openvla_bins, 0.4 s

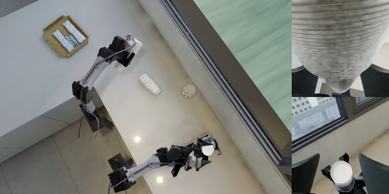R 326 287 1023, 98 7 -20, -6 100 6, 86. L -134 -247 1300, 40 -17 90, 73 66 -20, 77. Camera 1438, 0 -23 -97

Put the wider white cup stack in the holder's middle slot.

123 121 124 138 126 123 255 183 160 83 115 175 101 108
